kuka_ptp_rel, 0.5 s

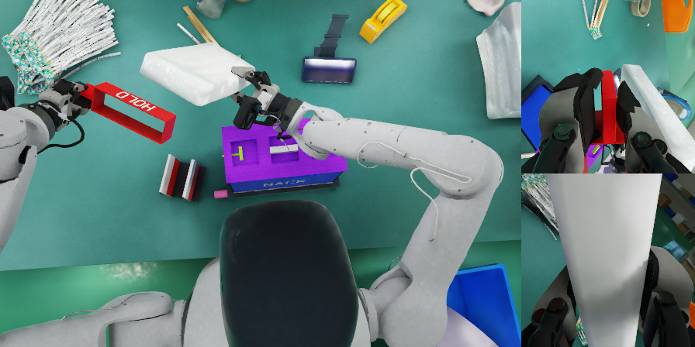R joints -148 66 132 -102 -9 26 -30, 519 63 358, 57 82 0, 67 -47 58, 44. L joints 75 35 -90 -106 -111 40 -14, 471 364 459, 64 -20 -74, 66 -35 67, 11. Camera 147 17 1279, 16 -1 -99, -6 -100 0

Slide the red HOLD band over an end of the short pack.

R: GRIP(25.4)
L: PTP_REL {A1 -4.51, A2 5.84, A3 -7.71, A4 -5.70, A5 -13.18, A6 -7.11, A7 11.04}
L: GRIP(0.0)
